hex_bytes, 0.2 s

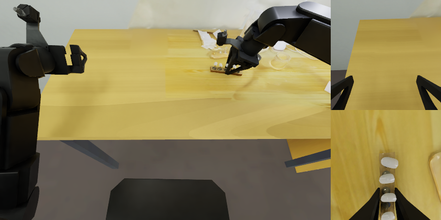R 227 371 386, -28 96 6, 18 -1 98, 22. L -281 290 346, 1 58 82, 100 0 -2, 99. Base. Camera 386, 1 86 51, 100 -1 0

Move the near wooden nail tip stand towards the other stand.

8008008008008008008AA800800800800800800027800800800
